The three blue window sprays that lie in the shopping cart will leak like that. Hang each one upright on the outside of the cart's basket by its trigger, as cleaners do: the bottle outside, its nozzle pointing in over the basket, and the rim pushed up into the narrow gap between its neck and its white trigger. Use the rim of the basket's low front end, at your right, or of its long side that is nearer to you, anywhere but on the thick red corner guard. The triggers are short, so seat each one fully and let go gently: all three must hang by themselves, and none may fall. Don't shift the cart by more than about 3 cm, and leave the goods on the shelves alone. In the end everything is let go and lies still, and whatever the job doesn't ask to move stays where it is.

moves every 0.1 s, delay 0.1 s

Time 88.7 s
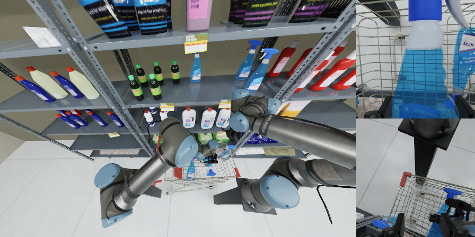C549 R582654328513593465406500465050 L553753328500600491400499494078

L516471499488482497490
L515473499488481497490
L516474499488481497490
L515475499489482496490
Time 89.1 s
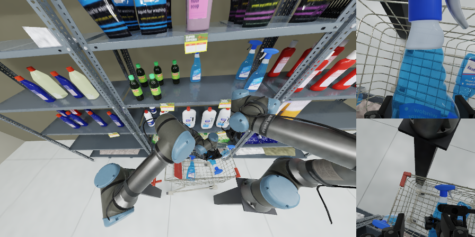C549 R582654328513593465406500465050 L558744327506597476404499471078

L516476499489482495490
L515477499489482494490
L515478499489481493490
L514479498490482493490
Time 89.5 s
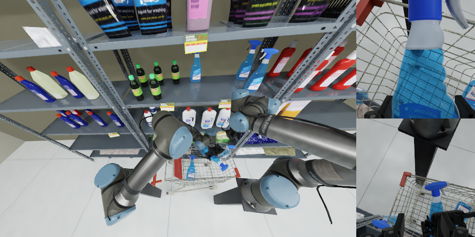C549 R582654328513593465406500465050 L563736326519592465413499450078

L514479498490482492490
L515479499491482492490
L515480499491481491490
L515480499492481491490
